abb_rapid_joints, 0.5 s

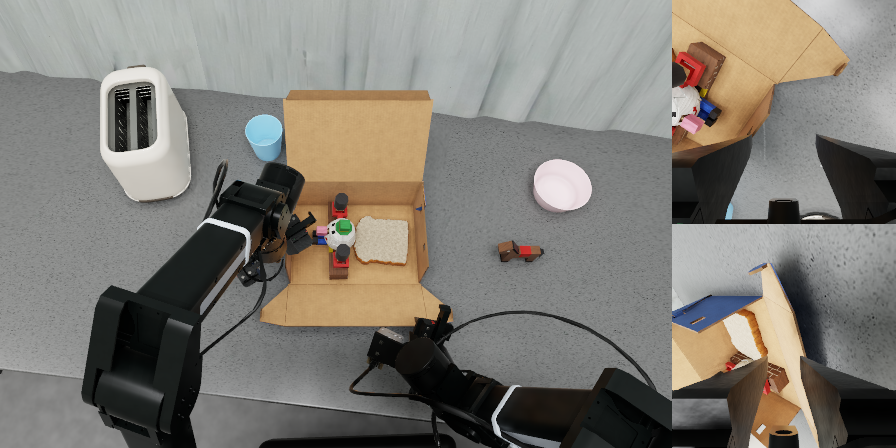R joints 49 91 16 23 29 -37, 239 -99 84, 68 9 -72, -72 28 -64, 28. L joints -19 109 75 -51 -4 -53, 348 146 136, 8 4 -100, -56 83 -2, 55. Camera 60 52 956, 40 -2 -92, -2 -100 1
T_ROB_R: MoveAbsJ [49.1,90.7,15.6,23.0,28.8,-37.0], vmax, fine, tool0;
T_ROB_R: g_MoveTo 27.7;
T_ROB_L: MoveAbsJ [-19.2,108.7,75.5,-50.6,-4.0,-53.1], vmax, fine, tool0;
T_ROB_L: g_MoveTo 54.9;

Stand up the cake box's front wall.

T_ROB_R: MoveAbsJ [50.0,105.8,10.5,52.8,24.9,-56.8], vmax, fine, tool0;
T_ROB_R: g_MoveTo 28.4;
T_ROB_L: MoveAbsJ [-19.2,109.0,75.5,-51.1,-4.0,-53.1], vmax, fine, tool0;
T_ROB_L: g_MoveTo 55.8;
